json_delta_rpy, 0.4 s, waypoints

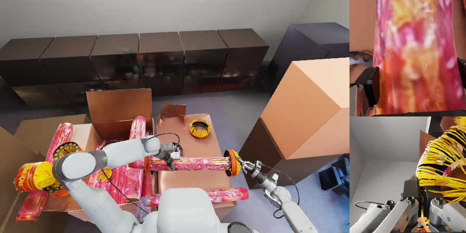R 407 -341 983, 71 71 7, 10 0 -99, 5. L 395 9 912, 6 -44 -90, -100 -1 -7, 70. Camera -52 35 1901, 65 -1 -76, -1 -100 1

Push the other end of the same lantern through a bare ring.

{"right": {"position": {"x": -7.5, "y": 55.6, "z": 8.7}, "rotation": {"roll": 0.0, "pitch": 0.1, "yaw": 0.2}, "grip": 0.00}, "left": {"position": {"x": -0.6, "y": -61.0, "z": -6.7}, "rotation": {"roll": -0.1, "pitch": -0.1, "yaw": 0.0}, "grip": 0.30}}
